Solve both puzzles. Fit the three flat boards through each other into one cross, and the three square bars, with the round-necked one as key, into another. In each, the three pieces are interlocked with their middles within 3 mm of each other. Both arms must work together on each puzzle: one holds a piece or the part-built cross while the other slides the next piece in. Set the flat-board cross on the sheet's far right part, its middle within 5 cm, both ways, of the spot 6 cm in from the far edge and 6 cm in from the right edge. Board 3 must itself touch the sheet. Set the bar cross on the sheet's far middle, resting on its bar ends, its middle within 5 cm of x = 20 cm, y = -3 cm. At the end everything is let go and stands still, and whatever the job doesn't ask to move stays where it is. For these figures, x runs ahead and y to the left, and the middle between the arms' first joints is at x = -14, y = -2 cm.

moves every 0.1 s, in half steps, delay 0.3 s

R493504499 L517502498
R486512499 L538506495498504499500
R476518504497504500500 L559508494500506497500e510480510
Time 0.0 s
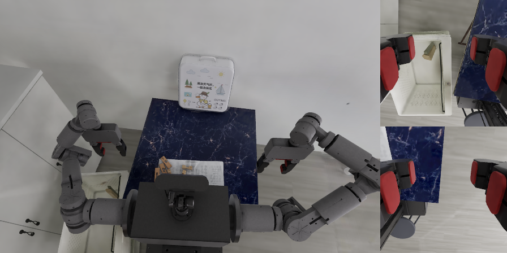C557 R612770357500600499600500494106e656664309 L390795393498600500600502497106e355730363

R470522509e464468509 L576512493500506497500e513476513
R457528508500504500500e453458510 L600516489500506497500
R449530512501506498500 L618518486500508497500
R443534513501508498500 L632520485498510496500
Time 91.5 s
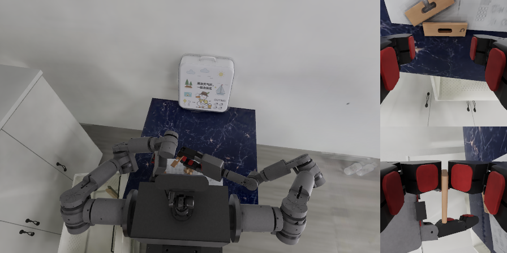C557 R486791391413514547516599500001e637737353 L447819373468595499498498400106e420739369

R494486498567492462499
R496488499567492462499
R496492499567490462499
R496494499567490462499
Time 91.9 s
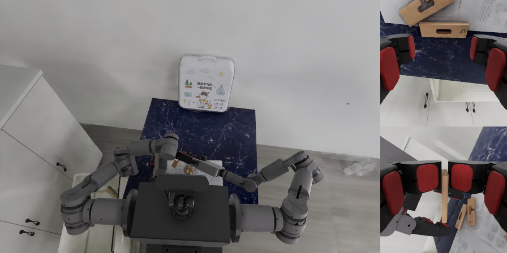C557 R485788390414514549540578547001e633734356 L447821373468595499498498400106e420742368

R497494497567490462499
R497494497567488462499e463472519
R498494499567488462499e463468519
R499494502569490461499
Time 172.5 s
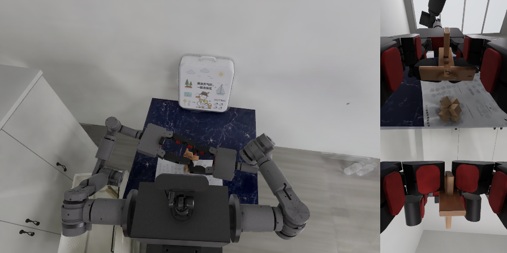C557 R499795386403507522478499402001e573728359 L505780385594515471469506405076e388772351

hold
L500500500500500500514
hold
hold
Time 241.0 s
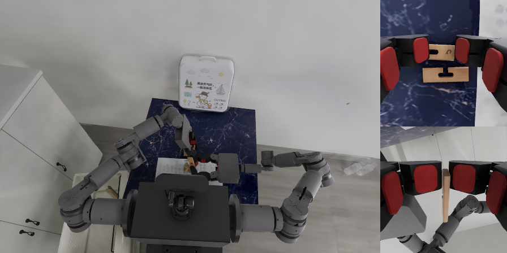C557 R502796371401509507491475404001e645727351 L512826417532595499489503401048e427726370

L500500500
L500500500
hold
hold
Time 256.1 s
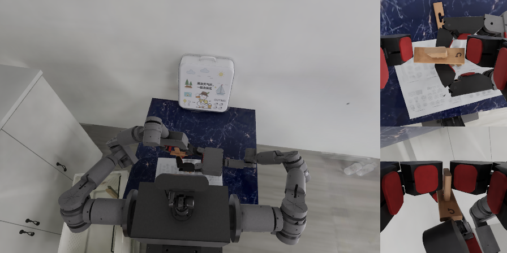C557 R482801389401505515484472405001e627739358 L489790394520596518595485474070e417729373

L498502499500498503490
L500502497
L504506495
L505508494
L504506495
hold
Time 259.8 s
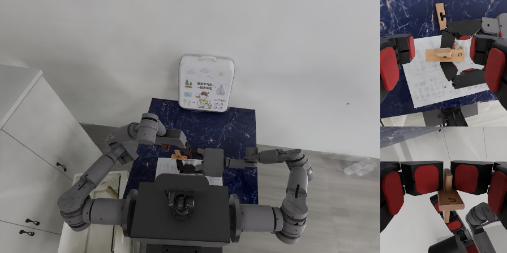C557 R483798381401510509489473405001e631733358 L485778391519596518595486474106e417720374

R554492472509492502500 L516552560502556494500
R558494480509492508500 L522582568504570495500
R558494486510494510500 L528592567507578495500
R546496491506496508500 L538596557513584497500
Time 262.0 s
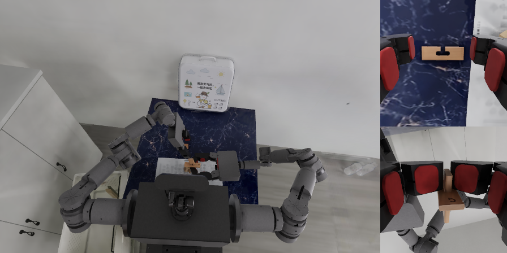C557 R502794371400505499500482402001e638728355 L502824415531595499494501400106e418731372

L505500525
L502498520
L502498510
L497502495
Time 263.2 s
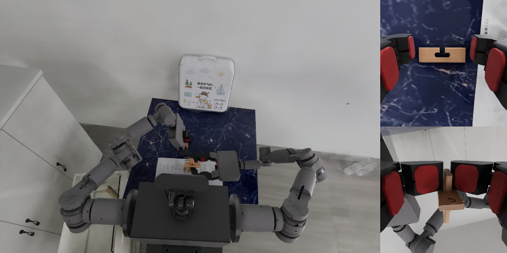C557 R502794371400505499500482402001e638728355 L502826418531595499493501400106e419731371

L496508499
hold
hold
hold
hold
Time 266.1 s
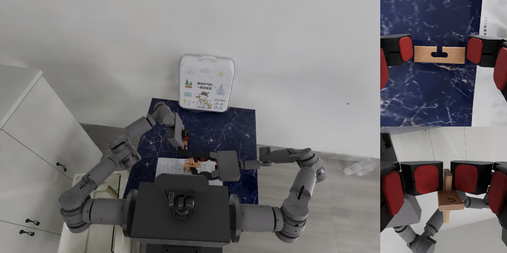C557 R502794371400505499500482402001e638728355 L499822418530595499493501400070e415732372

L464438475495498468490
R497494503 L464438475495498459490
R495490506500500503500 L468436473494498454490
R492482516502502507500 L469438472494496454490
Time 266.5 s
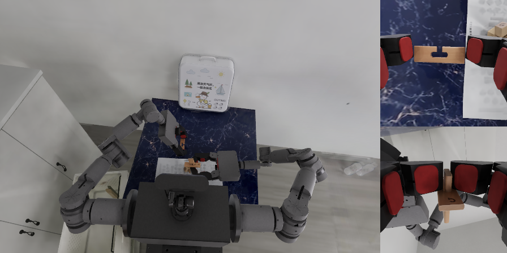C557 R502794371400505499500482402001e637728355 L494809413545589498494500400070e398739371

R491476521502504507500 L472436471496494455490
R487470528504506508500 L473436473497494453490
R485464534504508511500 L476438472497492453490
R485462534505508512500 L479438472497492453490
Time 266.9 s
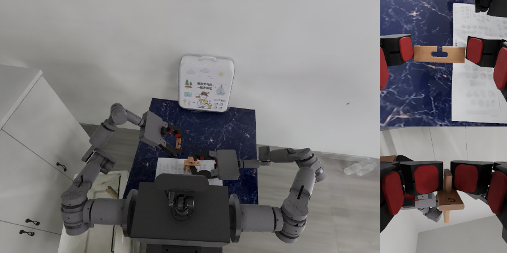C557 R500790374400501501499484401001e637729356 L487793407575566497497499400070e375756360

R486462535505508512500 L482438472497492453490
R486462535504506511500 L489436473500490453490
R485462534504506511500 L493434474500490453490
R485462534505508509500 L493438474503488453490
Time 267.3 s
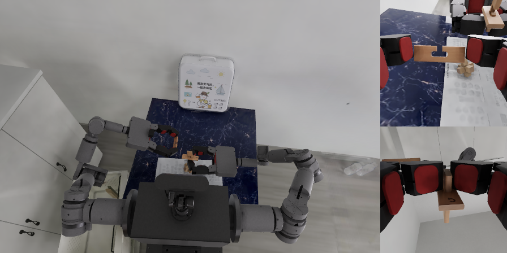C557 R497783381400493506495487401001e636731356 L483781402592540500501498400070e366770344

R486462535505508509500 L495438475505488453490
R488464534504506511500 L495446481504488457490
R486468530504506511500 L497452485505490463490
R491476521502506507500 L499468489504492473490
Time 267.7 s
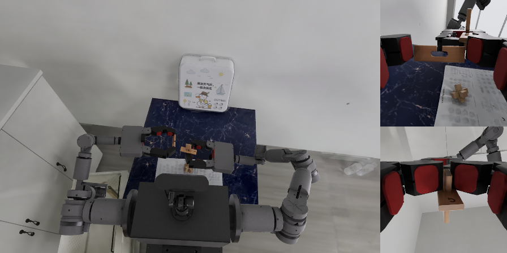C557 R494775388402485511491490401001e634734356 L482768397599508508508500400070e368783325

R494484513502504504500 L500476490502496481490
R498492506 L501488496500498490490
L501496498
hold
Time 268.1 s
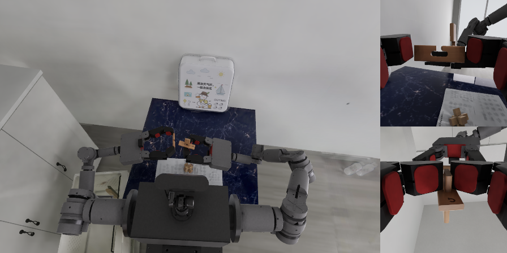C557 R493769393403479514488492401001e632736357 L481761395598486514514501401070e376789313

hold
hold
L508496494502500501490
L516492487505502504490
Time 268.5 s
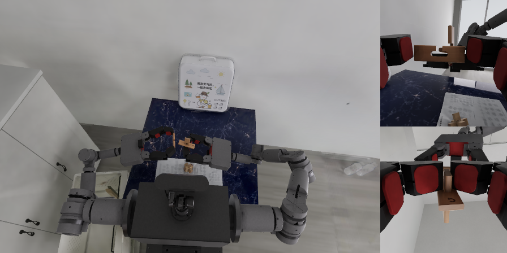C557 R492769393403479514488492401001e632736357 L481760394598486514514500401070e377790311

L519490487505502504490
L517490488503500505490
L509494495
hold
hold
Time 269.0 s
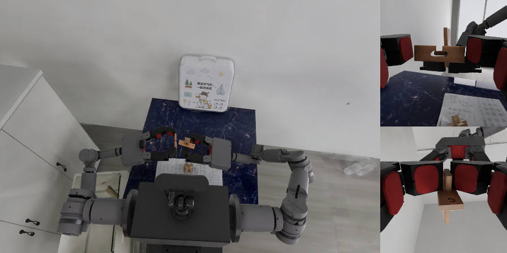C557 R492769393403479514488492401001e632736357 L485758392598488513514504401070e378790311

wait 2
L500506500
L500512500
L500508500
hold
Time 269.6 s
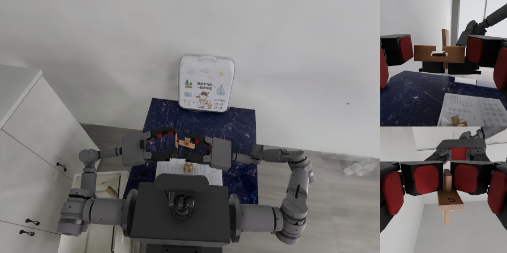C557 R492769393403479514488492401001e632736357 L485758392598488513514504401070e378790311

hold
hold
L503496500503502497490
L507492501505502497490
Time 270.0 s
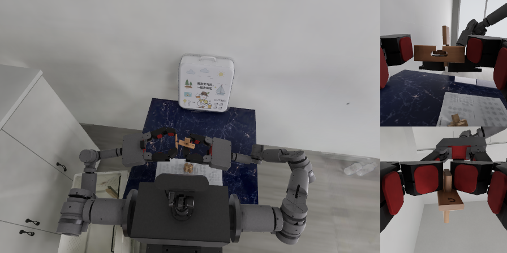C557 R492769393403479514488492401001e632736357 L485759392598488513514504401070e378790311

L504494501
hold
hold
hold
L503500500497500500490
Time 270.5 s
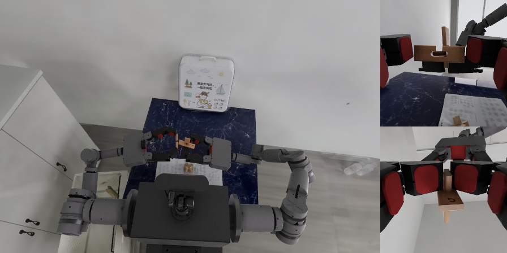C557 R492769393403479514488492401001e632736357 L486759392598487512513506401070e379790312

L504502498
L506502499496500502490
L507500504
L505500507
L502500510499498502490
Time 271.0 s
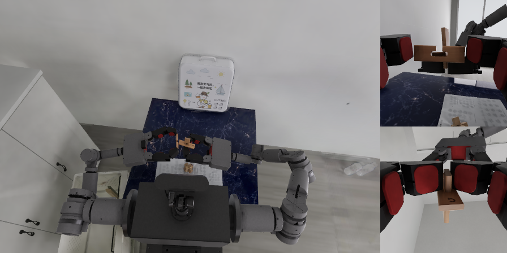C557 R492769393403479514488492401001e632736357 L486759392598487512513504401070e379790312

L501500506
hold
hold
hold
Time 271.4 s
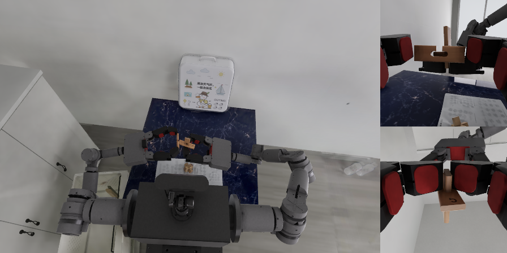C557 R492769393403479514487492401001e632736357 L487759393598488513514504401070e379790312

L501502498498504499490
L501506498498506499490
hold
hold
hold
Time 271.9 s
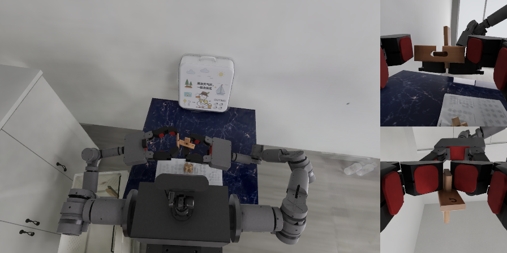C557 R492769393403479514487492401001e632736357 L487759393599488512512503401070e379790313

hold
hold
hold
L500498503500500497490
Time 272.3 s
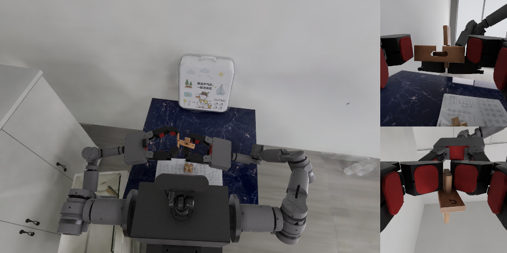C557 R493769393403479514487492401001e632736357 L487759393599488511512503401070e379790314

L499496504497500495490
L499502504495506496490
L500504503495512496490
L502502501497516497490
L500500503496518499490
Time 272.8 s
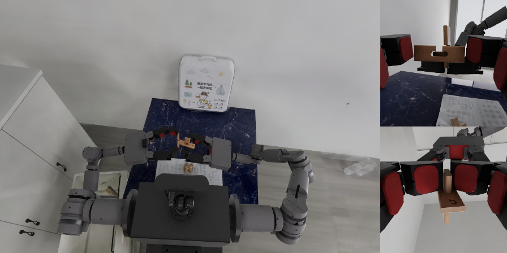C557 R493769393403479514487492401001e632736357 L487759394599485508508500400070e379789318

L500498503497520500490
L500498503498520499490
L503494503498520499490
L506492502497520497490
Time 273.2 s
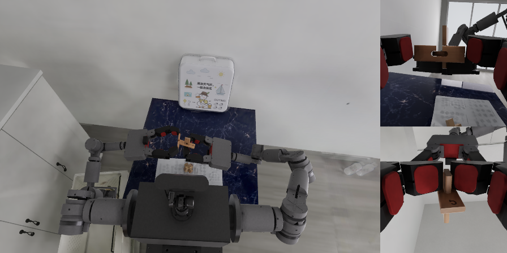C557 R493769393403479514487492401001e632736357 L488760394599484497497497400070e378784329

L504494501498516499490
L502496501498512499490
L502498501498506499490
hold
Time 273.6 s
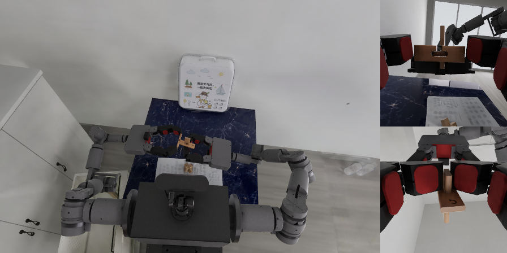C557 R493769393403479514487492401001e632736357 L488760394597484484483495401070e379777342

hold
hold
hold
L503500500
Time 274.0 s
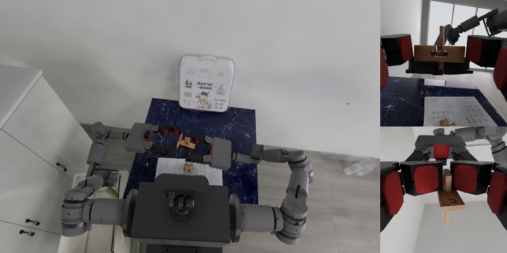C557 R493769393403479514487492401001e632736357 L488759394597483482481495402070e380774346

L504502498502500501490
L508504496503500503490
L511504496
L510504498500498497490
L510502500496498492490
L510502498495498491490
L510502498495498491490
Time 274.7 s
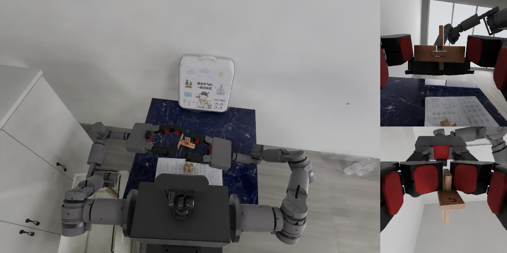C557 R493769393403479514487492401001e632736357 L491760394597482482481496402070e381775345

L507498498496498492490
L504494498497498495490
L499490502
L495486503
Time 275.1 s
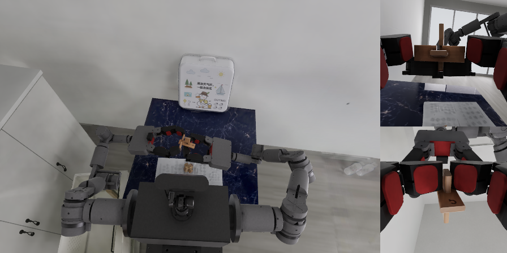C557 R493769393403479514487492401001e632736357 L492760393596477484482494402070e383777343

L495484503
L496484505
L499486502
L499490502
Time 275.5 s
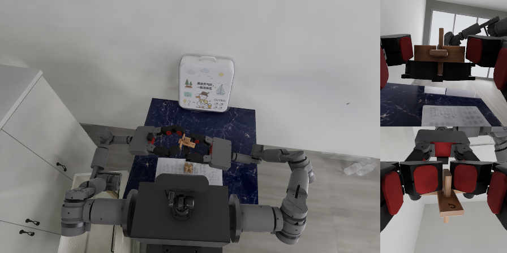C557 R493769393403479514487492401001e632736357 L492757394596475485482494402070e383778342

L499494502
hold
hold
hold
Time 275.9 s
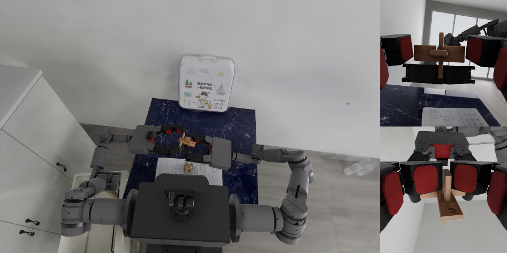C557 R493768393403479514487492401001e632736357 L492755394596475485482493402070e383777343

hold
L496504499
L493506499501500498490
L494502501
L497496500503500497490
L497492500
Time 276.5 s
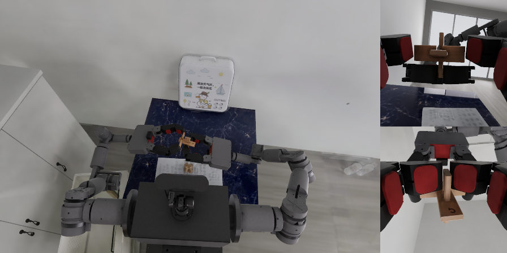C557 R492768393403479514487492401001e632736357 L491756394595474485482494402070e383777343

L499488502
L499492502
hold
hold
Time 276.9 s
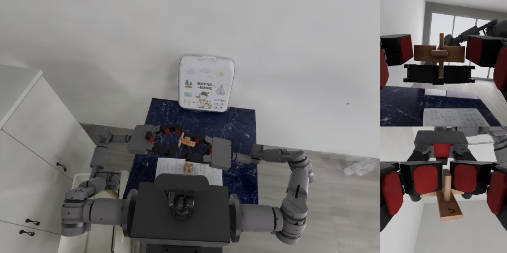C557 R492768393403478514488492401001e632736357 L490755394595474484482495402070e383777343

hold
L500504497500498500490
L498510496
L498508496
hold
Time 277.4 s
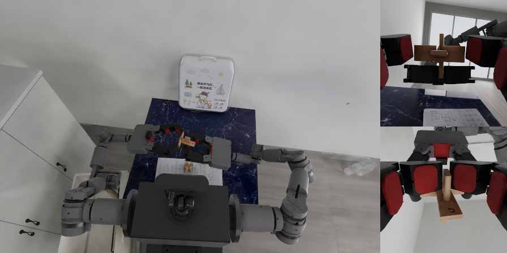C557 R492768393403478514488492401001e632736357 L490754394595474485483495402070e383777343

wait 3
L504500498499500502490
L507498495500502503490
L514498493
L519496492500502503490
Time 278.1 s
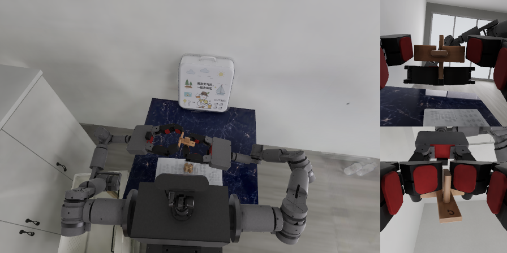C557 R492768393403479514488492401001e632736357 L490755394595473485483495401070e383778342

L518498494
L514500496
L507500498
hold
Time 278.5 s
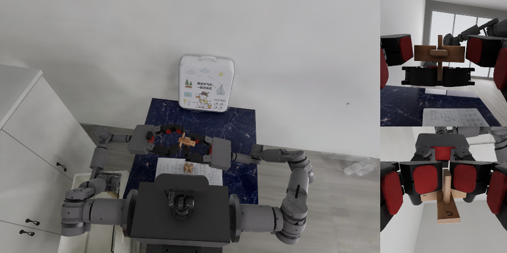C557 R492768393403479514488492401001e632736357 L493754393596476484483495402070e383778342

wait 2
L504500498
L508502499
L508502499
L510502498500498500490
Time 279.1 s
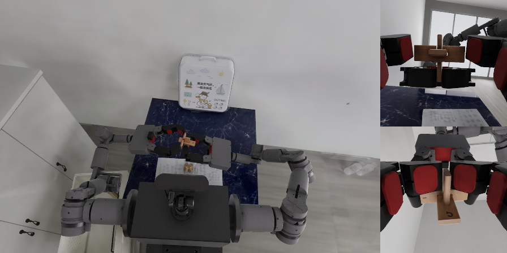C557 R492768393403479514488492401001e632736357 L494754393596475484483495402070e384779341

L507500498
hold
hold
hold
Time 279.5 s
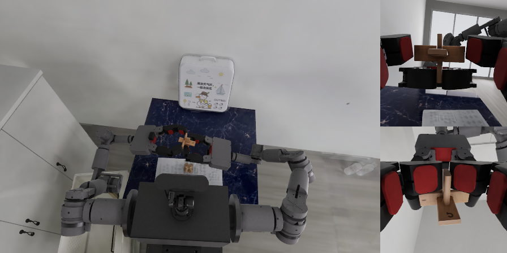C557 R492769393403479514488492401001e632736357 L495754392596476485484495401070e385779340

hold
L504502498
L508502499
L510500498498498499490
L511502496
L511502496500498497490
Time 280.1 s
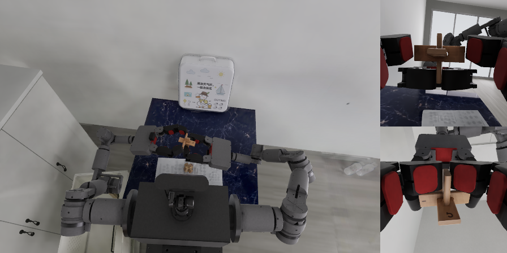C557 R492769393403479514488492401001e632736357 L496755392596475485483495402070e385780339

L510502498
L506502499
hold
hold
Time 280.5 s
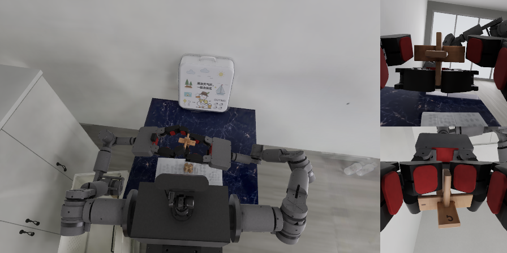C557 R492769393403479514488492401001e632736357 L498755391596474487485494401070e387781338

hold
L500504500
L499510502
L496512502
L497510500
L499508502
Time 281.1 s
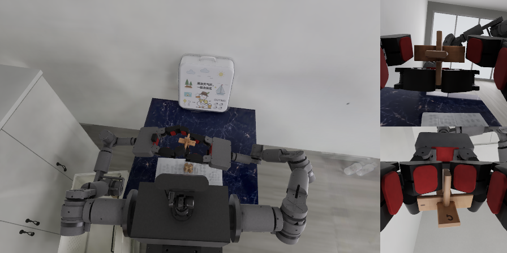C557 R492769393403479514487492401001e632736357 L499756392596474487485495401070e387782338

L500508500
L498504499
hold
hold
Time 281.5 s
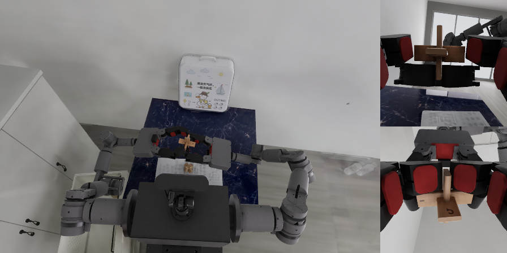C557 R492769393403479514487492401001e632736357 L498758391596474486485495401070e387781338

hold
hold
L489504507500500500540
L481506513500500500540
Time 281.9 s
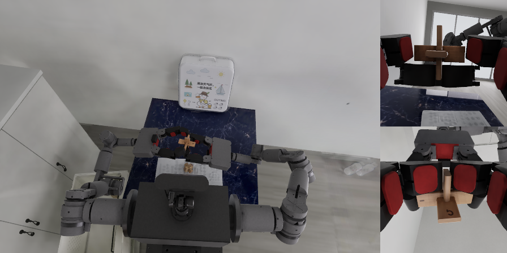C557 R492769393403479514487492401001e632736357 L498758391596474487485495401070e387781339

L487504510500500500540
L491502505500500500507
L493500502500500500518
L493500502500500500505
L472498508
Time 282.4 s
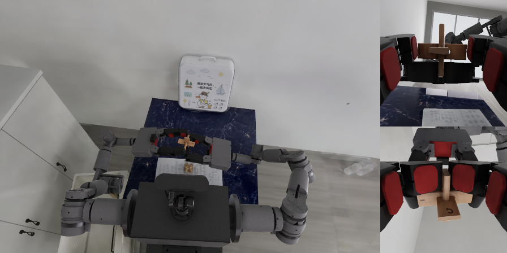C557 R492769393403479514488492401001e632736357 L496759393596474486484494401104e386780340

L451496512
L432494516
L422494519
L451496512
